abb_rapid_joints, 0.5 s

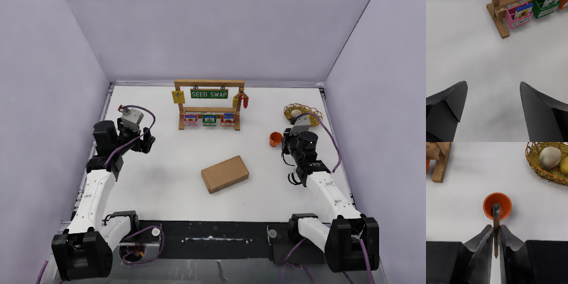R joints 3 63 32 5 -1 -2, 341 -280 150, 89 7 -45, 7 -100 0, 6. L joints 4 57 40 -11 27 13, 320 268 200, 82 -37 -43, -41 -91 0, 71. Camera -149 10 974, 50 0 -87, 1 -100 1
T_ROB_R: MoveAbsJ [2.8,62.7,31.5,5.0,-0.9,-1.6], vmax, fine, tool0;
T_ROB_R: g_MoveTo 6.2;
T_ROB_L: MoveAbsJ [4.4,57.1,40.1,-10.5,26.7,13.3], vmax, fine, tool0;
T_ROB_L: g_MoveTo 71.2;

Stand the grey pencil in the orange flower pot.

T_ROB_R: MoveAbsJ [3.4,82.4,47.5,10.0,-0.3,-1.6], vmax, fine, tool0;
T_ROB_R: g_MoveTo 0.0;
T_ROB_L: g_MoveTo 72.3;
